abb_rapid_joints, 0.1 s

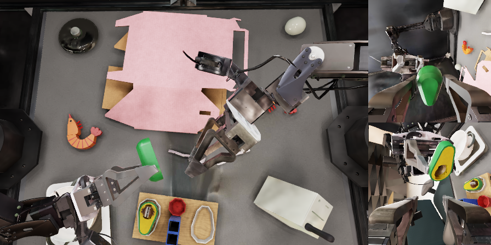R joints -9 -9 26 -108 -44 163, -69 -17 283, -57 72 -38, 45 -11 -88, 36. L joints -37 -6 45 109 62 -28, -75 53 253, 35 -93 -9, 17 16 -97, 43. Camera -107 -8 698, 24 1 -97, -1 -100 -1
T_ROB_R: MoveAbsJ [-9.3,-8.9,25.7,-107.9,-44.4,162.9], vmax, fine, tool0;
T_ROB_R: g_MoveTo 35.5;
T_ROB_L: MoveAbsJ [-37.0,-6.0,44.6,109.0,62.3,-27.9], vmax, fine, tool0;
T_ROB_L: g_MoveTo 42.9;

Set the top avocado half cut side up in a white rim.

T_ROB_R: MoveAbsJ [-8.8,-7.9,25.2,-107.7,-43.7,163.0], vmax, fine, tool0;
T_ROB_R: g_MoveTo 35.7;
T_ROB_L: MoveAbsJ [-39.3,1.1,47.1,121.7,69.4,-34.9], vmax, fine, tool0;
T_ROB_L: g_MoveTo 0.0;
